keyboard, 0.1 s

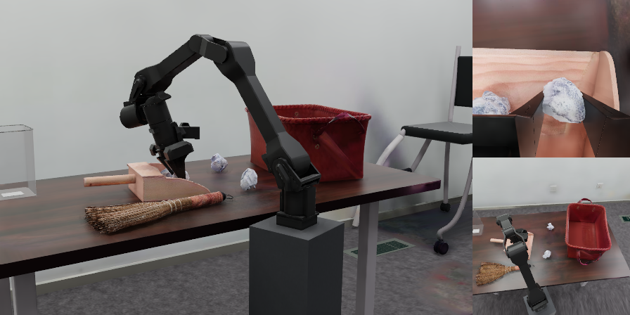R -140 294 1297, 31 95 2, 38 -10 -92, 30. Camera 338, 0 19 98, 100 0 0

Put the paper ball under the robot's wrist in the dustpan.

> a2 f3 s1 x30
